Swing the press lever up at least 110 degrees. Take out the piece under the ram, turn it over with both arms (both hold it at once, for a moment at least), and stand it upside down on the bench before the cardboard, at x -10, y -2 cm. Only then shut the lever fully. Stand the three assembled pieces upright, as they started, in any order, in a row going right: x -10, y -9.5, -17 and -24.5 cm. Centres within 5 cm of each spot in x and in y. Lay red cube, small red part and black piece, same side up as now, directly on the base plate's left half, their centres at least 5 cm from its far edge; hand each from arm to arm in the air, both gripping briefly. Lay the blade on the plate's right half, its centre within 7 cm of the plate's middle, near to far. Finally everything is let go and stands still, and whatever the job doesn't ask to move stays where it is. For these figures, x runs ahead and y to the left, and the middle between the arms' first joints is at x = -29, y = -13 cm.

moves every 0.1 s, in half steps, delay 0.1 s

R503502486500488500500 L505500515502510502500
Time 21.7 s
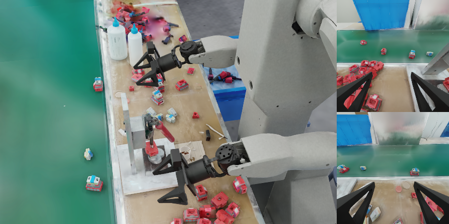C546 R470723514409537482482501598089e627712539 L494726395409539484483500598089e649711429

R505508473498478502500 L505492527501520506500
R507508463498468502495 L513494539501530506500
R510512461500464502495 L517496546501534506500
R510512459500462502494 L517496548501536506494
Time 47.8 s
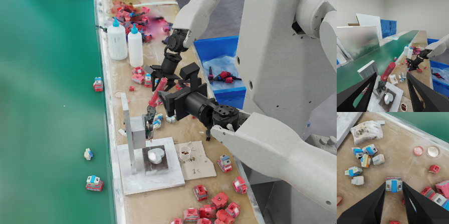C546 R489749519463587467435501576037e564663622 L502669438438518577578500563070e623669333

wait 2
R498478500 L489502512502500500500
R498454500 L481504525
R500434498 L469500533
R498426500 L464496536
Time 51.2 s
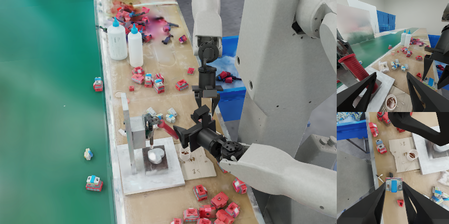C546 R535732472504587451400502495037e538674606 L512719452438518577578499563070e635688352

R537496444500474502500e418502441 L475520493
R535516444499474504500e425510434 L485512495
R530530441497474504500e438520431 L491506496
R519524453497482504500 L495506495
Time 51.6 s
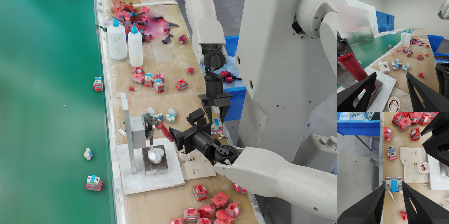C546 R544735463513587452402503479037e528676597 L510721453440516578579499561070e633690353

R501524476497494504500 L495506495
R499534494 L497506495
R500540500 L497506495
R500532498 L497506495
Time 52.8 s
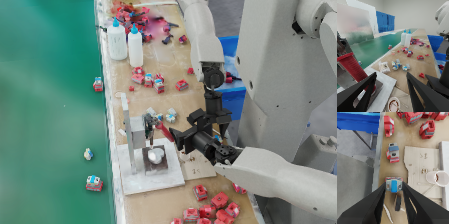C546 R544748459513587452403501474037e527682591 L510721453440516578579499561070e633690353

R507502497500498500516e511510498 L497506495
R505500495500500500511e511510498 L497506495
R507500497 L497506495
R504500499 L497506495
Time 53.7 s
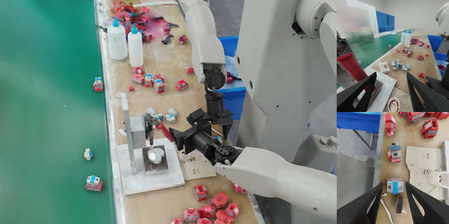C546 R545749459513587452403501474052e528683591 L510721453440516578579499561070e633690353

L499506496
L497506495
L497506495
L497506495
L497506495
L499506496
L497506495
L497506495
L497506495
L499506496
L497506495
L497506495
R497484506 L516502493
R496466511 L533500490
R488456530496506499500 L547488470
R477460555496514499500 L563480459
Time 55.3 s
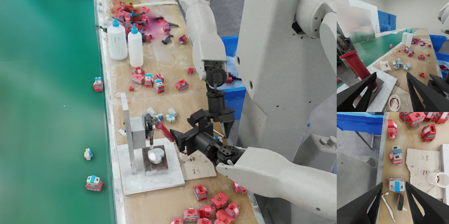C546 R546745459514586452404501474052e529682593 L511722450437517576577499564070e635687351

R474472558498514502500 L556480464
R484486562496518499494 L554480464
R487492558494520497494 L548478461
R488496561494520497489 L550478463
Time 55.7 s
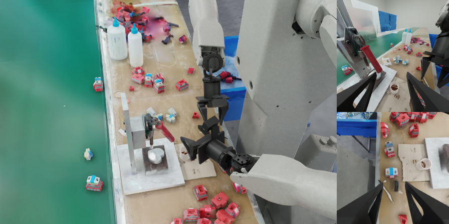C546 R540739469508584447401500485048e534674604 L520719441437518576577500564070e639675342

R490500543498514498489 L534488480
R491516527498510500489 L528490491e511468486
R491524513496510499494 L523486496e510476492
R493528515498510500500 L525488497
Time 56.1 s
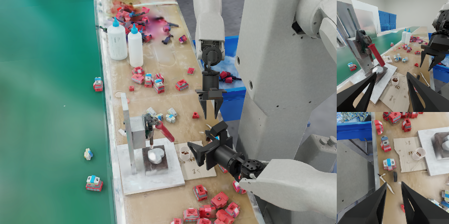C546 R538739475504583444400500494032e541668611 L524717434437519575577500564070e641664336

R493526517498508498500 L523492498
R496514511 L516492501
R495512505 L509490504
R496512499 L507488507
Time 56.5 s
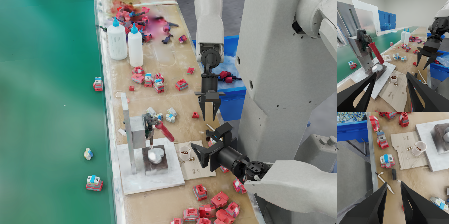C546 R537743477502582443400501498030e543668612 L527717433438519576577499564070e641661335

R499514496 L509490508
R501514494 L509490508
R502512490 L507490507
R500508492 L505492507
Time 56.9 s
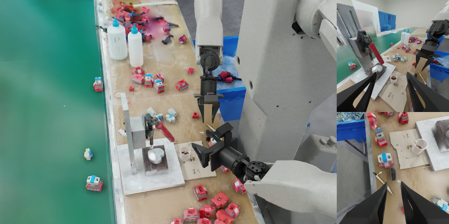C546 R537746477502582443400502499030e543669612 L527716433438518576577499563070e641660334

R501504496 L502496502
hold
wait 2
R503512496500496502500
R503526493500490502500
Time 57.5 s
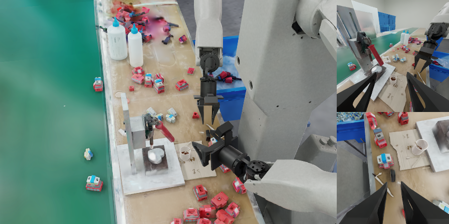C546 R536747476501582443400501499030e542671611 L527715433438518577578499563070e641660334

R502530488500490500500
R496522487
R492514488
R494512491
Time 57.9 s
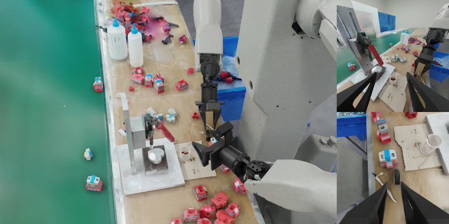C546 R539753475505582443400502494030e541673609 L527715433438518577578499563070e641660334

R496512491
R498512491
R500512492
R500510492
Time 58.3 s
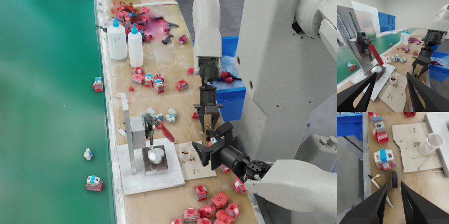C546 R537755474504582443400501494030e541675607 L527715433438518577578499563070e641660334

R499506496500498500494
R501502496500498500494
R500500498500500500489e508504502
R498498500498500500489e510504502
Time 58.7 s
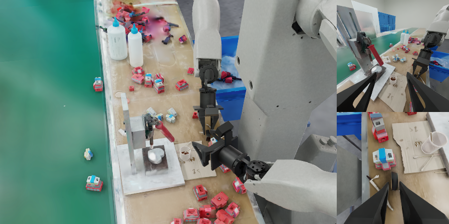C546 R537757473504582443400501493022e541676606 L527715433438518577578499563070e641660334

R502500500500500500490
R502502502500500500492
R500500500500500500495
R500500502500500500495
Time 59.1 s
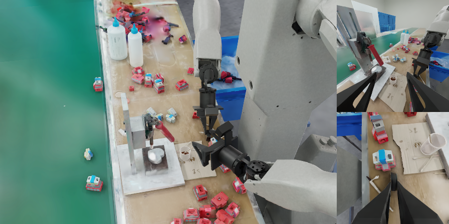C546 R537756473504582443400501493014e541676606 L527715433438518577578499563070e641660334

R498500502500500500504
R498500500
hold
hold
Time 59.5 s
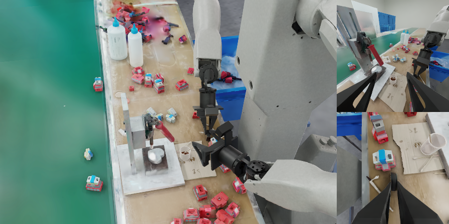C546 R537756473504582443400501493014e541676607 L527715433438518577578499563070e641661334

R502484502 L498504512496510499495
R502464502 L498508522491520496495
R498440502 L485504524486524497491
R489428502 L481500523488524500494
R485434501 L480500519490518500500
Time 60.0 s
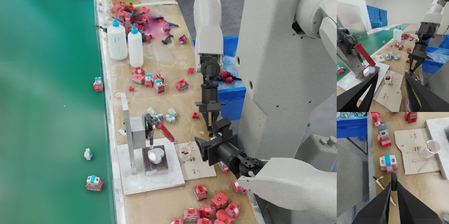C546 R539749473506582443400502493014e542674608 L529717439452524584587499550060e638663334

R468440508493502503500 L480504517490518500494
R457444514487504502500 L487506524490522498494
R448450518487506502500 L484504519490520500500
R441452511487506502500 L480500520490520500493
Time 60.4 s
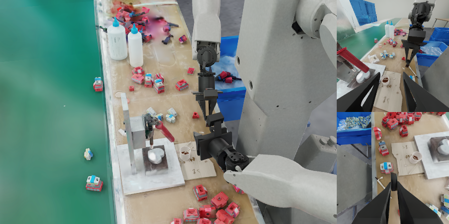C546 R534738474505579438400502494014e541668612 L528718443466531589593500536052e632669336

R441450501485506501500 L481504525486524497494
R451462499489504502500 L480502520490518500500
R476482487 L479500524490520500493
R494494470 L484508528488526498494
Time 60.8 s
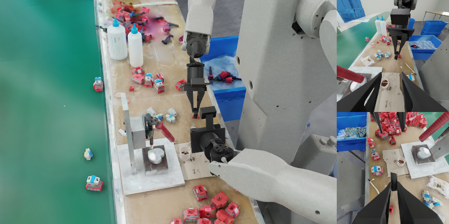C546 R524730475502574432400500497014e541663615 L526719448481539590598500520044e624677338

R499496473 L482504521492518500500
R500494482 L476500530495510503496
R497496495 L485510534494510501500
R494496499 L493518535494510497500
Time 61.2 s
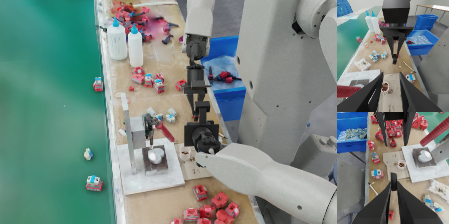C546 R525730471503573432400501497014e539665612 L525721453493544589600500508036e617683342

R494496499 L488508532498506500500
R494496499 L488506520498504502500
R496498499 L491506517
L493506513
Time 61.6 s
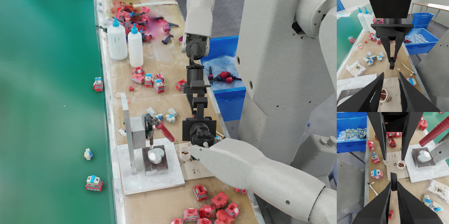C546 R524729471503573432400501497014e539665612 L525723459498546589600499502034e613689346

L493508513
L495508515
L495508515
L495508513
